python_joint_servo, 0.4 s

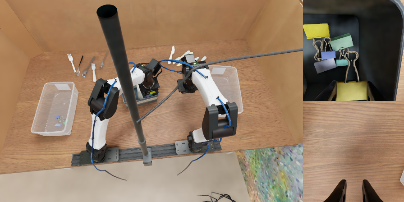R joints 5 79 66 -68 1 5, 268 -232 164, 16 0 -99, 0 -100 0, 19. L joints -42 120 95 -51 0 -52, 341 -57 82, 16 -16 -97, 16 -97 19, 32. Camera -188 -23 965, 46 -2 -89, -9 -100 -2
right.servo_j([0.090, 1.380, 1.159, -1.182, 0.009, 0.082])
right.gripper.move(0.019)
left.servo_j([-0.729, 2.088, 1.659, -0.887, 0.005, -0.907])
left.gripper.move(0.032)

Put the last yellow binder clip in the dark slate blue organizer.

left.servo_j([-0.727, 2.130, 1.630, -0.869, -0.032, -0.918])
left.gripper.move(0.028)
